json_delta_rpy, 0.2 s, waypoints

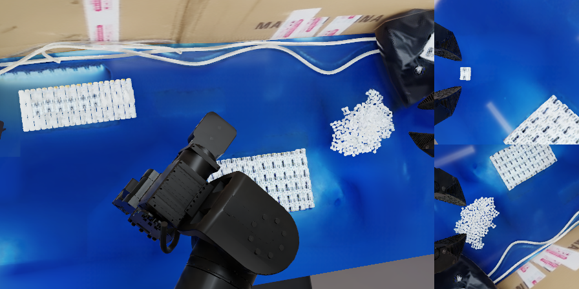R 266 -285 141, 18 29 -94, 86 -51 0, 44. L 176 145 33, -12 13 -98, -71 -71 -1, 39. Camera 184 179 851, 11 -20 -97, -14 -97 19

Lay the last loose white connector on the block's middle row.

{"right": {"position": {"x": 0.3, "y": 0.2, "z": 0.2}, "rotation": {"roll": 0.0, "pitch": -0.1, "yaw": 0.0}, "grip": 0.48}, "left": {"position": {"x": -0.5, "y": 0.0, "z": -3.0}, "rotation": {"roll": -0.1, "pitch": 0.1, "yaw": 0.1}, "grip": 0.42}}
